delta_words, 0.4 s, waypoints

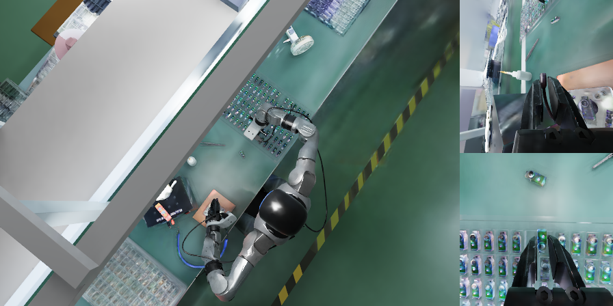R 102 1428 301, -22 90 -37, -80 5 60, 12. L -60 1348 9, 3 43 90, 49 78 -39, 8. Camera 1460, 0 99 15, 100 0 0

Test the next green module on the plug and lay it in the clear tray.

R left 2 up 6 away 10 tipaway 2 cw 1 tipleft 1 close 12 L left 6 up 1 near 1 ccw 1 close 8
